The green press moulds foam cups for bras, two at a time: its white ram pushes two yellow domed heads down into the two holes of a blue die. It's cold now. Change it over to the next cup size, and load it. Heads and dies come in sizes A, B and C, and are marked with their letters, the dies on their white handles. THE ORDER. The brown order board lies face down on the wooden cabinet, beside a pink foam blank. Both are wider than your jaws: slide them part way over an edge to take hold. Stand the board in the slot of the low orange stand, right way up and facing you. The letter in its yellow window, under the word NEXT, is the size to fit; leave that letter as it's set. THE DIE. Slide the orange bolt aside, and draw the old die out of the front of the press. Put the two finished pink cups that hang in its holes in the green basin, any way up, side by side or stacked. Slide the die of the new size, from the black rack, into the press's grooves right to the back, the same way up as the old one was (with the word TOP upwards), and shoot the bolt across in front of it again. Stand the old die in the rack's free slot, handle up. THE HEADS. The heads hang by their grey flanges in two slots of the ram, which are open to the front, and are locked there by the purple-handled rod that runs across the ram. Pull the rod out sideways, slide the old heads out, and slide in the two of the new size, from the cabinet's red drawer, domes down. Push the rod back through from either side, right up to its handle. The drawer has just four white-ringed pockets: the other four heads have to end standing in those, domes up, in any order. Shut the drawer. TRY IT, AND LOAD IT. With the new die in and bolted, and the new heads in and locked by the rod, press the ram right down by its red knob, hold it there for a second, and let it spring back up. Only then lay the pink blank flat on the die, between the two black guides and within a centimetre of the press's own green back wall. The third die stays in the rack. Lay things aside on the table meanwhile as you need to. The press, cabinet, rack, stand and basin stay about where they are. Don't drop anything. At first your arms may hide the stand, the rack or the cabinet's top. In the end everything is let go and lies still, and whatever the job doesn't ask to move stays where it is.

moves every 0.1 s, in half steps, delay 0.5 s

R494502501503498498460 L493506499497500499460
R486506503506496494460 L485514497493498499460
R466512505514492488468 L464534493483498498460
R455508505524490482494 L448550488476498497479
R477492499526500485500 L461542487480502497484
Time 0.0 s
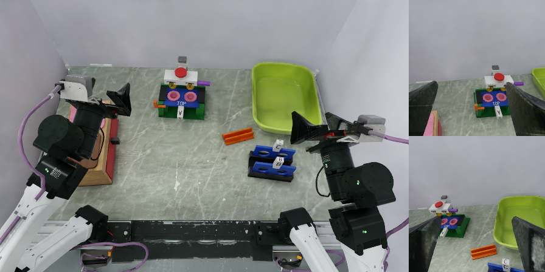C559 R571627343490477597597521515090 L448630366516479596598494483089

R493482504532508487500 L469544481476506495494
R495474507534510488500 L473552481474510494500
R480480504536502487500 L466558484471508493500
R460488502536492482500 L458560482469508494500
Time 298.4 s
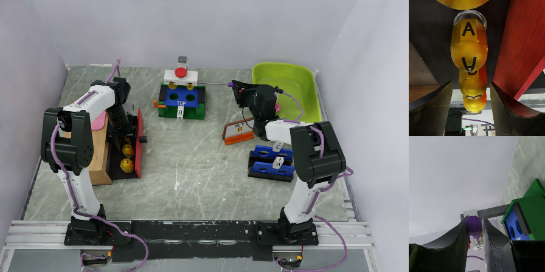C559 R540693422482522596499597477016 L439722367505599489600496507049

L503512498
L503510498
L503508498
L502508499
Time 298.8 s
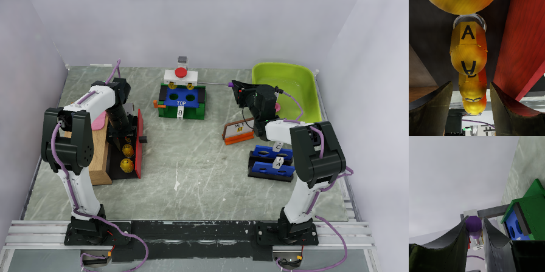C559 R540693422482522596499597477016 L439723367505599489600496507049

L502508499
L502508499
L502508499
L502508499
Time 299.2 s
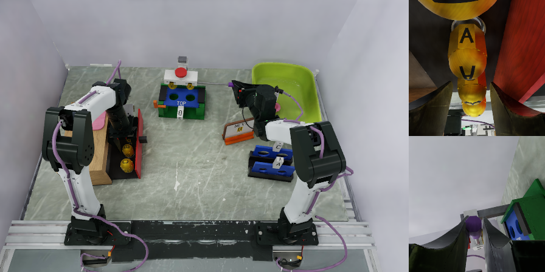C559 R540693422482522596499597477016 L440724367506599488600495507049

L502508499
L502506499
L502506499
L502504499
L502504499
L502504499
L502504499
L502504499
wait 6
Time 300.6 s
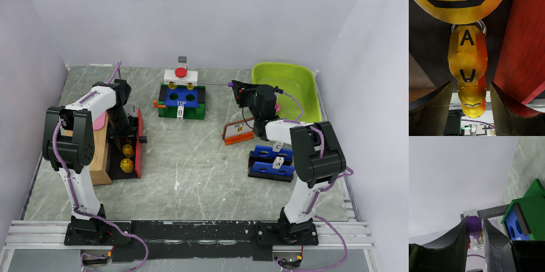C559 R540693422482522596499597477016 L439724367506599488600495508049

L501496502500500500460
L501494502500500500460
L500480500501500502464
L498468501501500502466
L498446501501500502466
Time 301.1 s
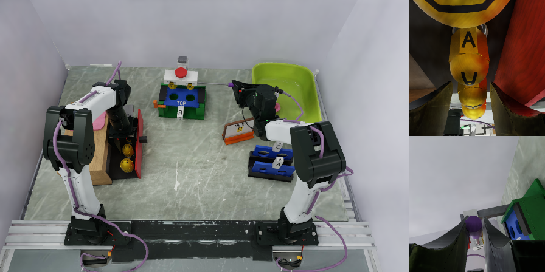C559 R540693422482522596499597477016 L439725367505599487600496508049

L499422503504500503466
L498396501508500502490
L498380497513500502490
L499366489518500504490
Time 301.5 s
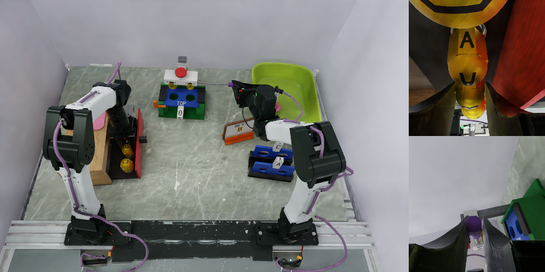C559 R540693422482522596499597477016 L440725367506599487600495509035

L501354486523500504490
L524364485530500504490
L543380483533498507490
L564412483536498507490
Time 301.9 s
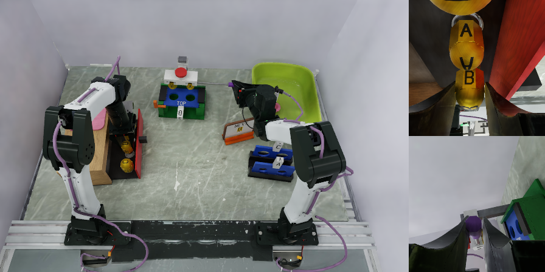C559 R540693422482522596499597477016 L440719368506599487599495509035

L575432491539496508490
L568448499539494508490
L568464508546494504490
L570476514552496503490
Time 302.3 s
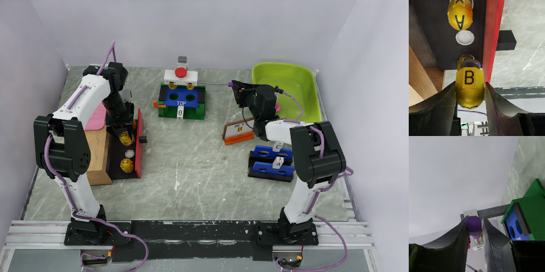C559 R540693422482522596499597477016 L444702368507600499599493508035

L551476518548496503490
L554472527555502499490
L557472537562506496490
L563478536569510496490
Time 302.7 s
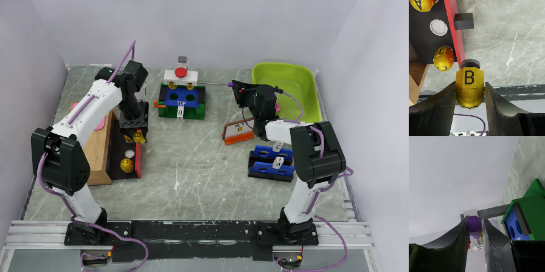C559 R540693422482522596499597477016 L457697364506599509600494504035

L575474536572514494490
L582466544575514491490
L581462551578512489490
L582458553579512486490
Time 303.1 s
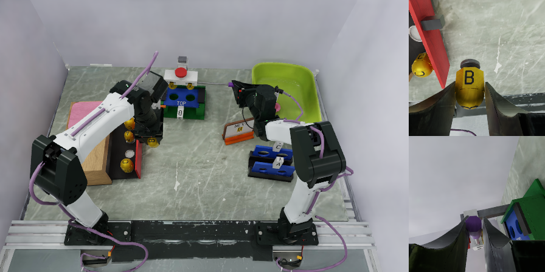C559 R540693422482522596499597477016 L468699362505597525600495498035

L585452554581512485490
L580448554578510484490
L574444555577508482490
L555446554572504481490
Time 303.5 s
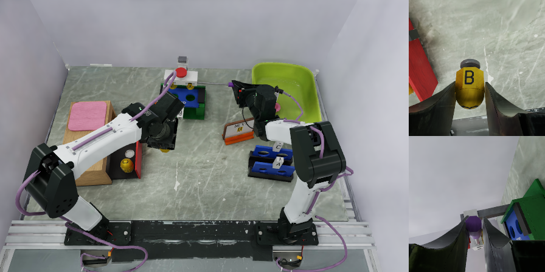C559 R540693422482522596499597477016 L478703360509590542599497484035

L541450553565500480490
L525452550559494479490
L519452547555492476490
L517454543553492475490
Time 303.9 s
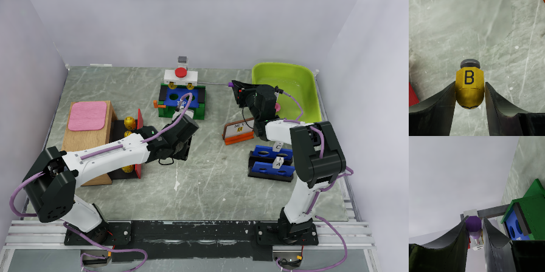C559 R540693422482522596499597477016 L489708359517578561596500472035

L515456540551492476490
L517456539550492475490
L518460536548490476490
L517466534546490477490
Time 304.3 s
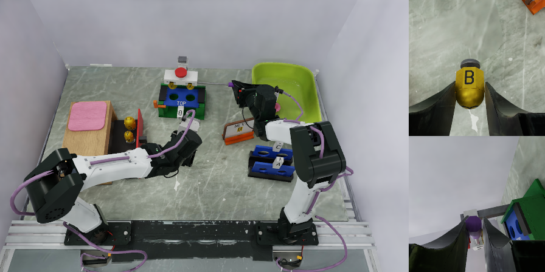C559 R540693422482522596499597477016 L494714361523564574594504467035

L514468533546490477490
L514466533546490477490
L514464533547488474490
L516460532547488474490
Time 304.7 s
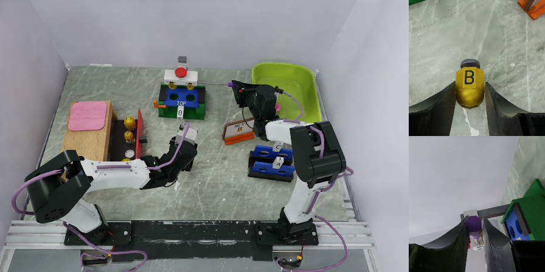C559 R540693422482522596499597477016 L494718361527553581594503466035

L515458531545488473490
L513458532540488473490
L512456530537488472490
L510462526530490476490
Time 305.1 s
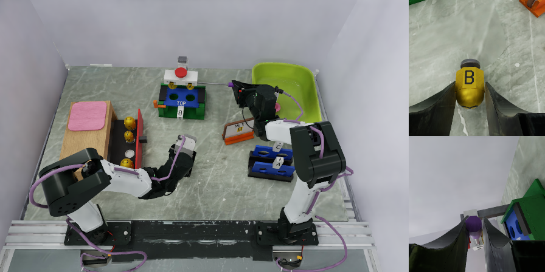C559 R540693422482522596499597477016 L493725361528545585594505466035

L507472521523490480490
L503476517519492485490
L501482513515492490490
L497488511512492493490
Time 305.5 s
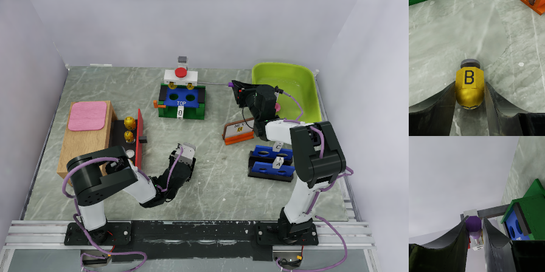C559 R540693422482522596499597477016 L494730362530534589594506466035

L496494509510492497490
L496498509508494498490
L495502507505494502490
L494506506504494503490
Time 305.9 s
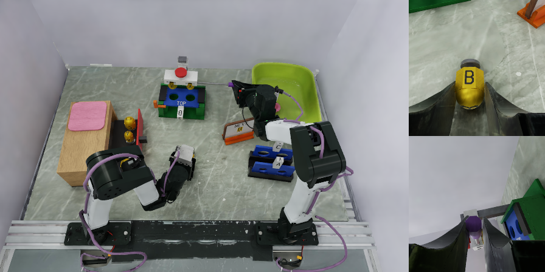C559 R540693422482522596499597477016 L496731364531525592595501468035

L494506506503496505490
L493506504503496505490
L493506504501496506490
L491506505501496506490
